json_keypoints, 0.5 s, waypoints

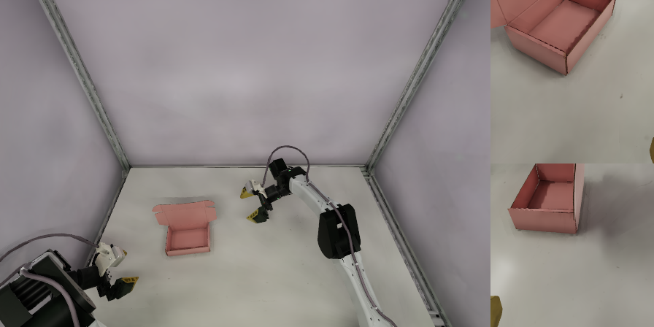R 460 26 91, -20 87 -45, 98 22 -1, 92. L 240 391 94, 49 -65 -58, -79 -61 1, 92. Camera -73 42 861, 70 -2 -71, -1 -100 1
{"right": {"points": [484.4, -78.1, 145.3, 405.6, 13.8, 91.4, 515.3, 38.5, 90.4]}, "left": {"points": [180.9, 469.1, 163.4, 195.7, 356.7, 94.7, 284.7, 425.3, 93.7]}}

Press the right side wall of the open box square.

{"done": true}
